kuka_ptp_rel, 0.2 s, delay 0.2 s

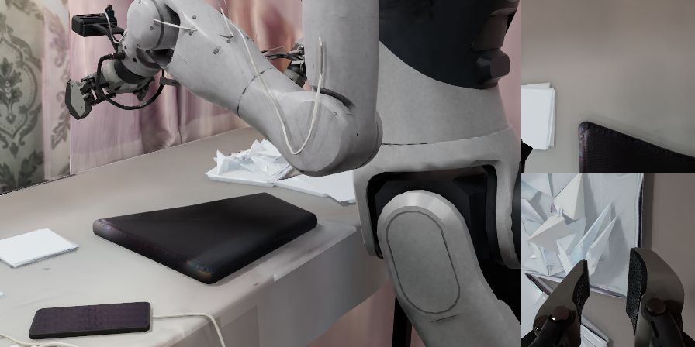R joints -61 -61 90 -78 -35 -18 85, 474 -295 107, 27 49 -83, 31 -86 -40, 26. L joints 90 -84 -92 -125 78 -7 -64, 454 235 224, 79 -13 -60, -16 -99 1, 121. Camera -445 994 451, 57 -77 -30, -80 -60 0

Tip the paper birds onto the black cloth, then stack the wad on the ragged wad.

R: PTP_REL {A1 1.63, A2 -0.03, A3 -1.60, A4 3.64, A5 1.01, A6 -1.77, A7 -0.24}
R: GRIP(25.3)
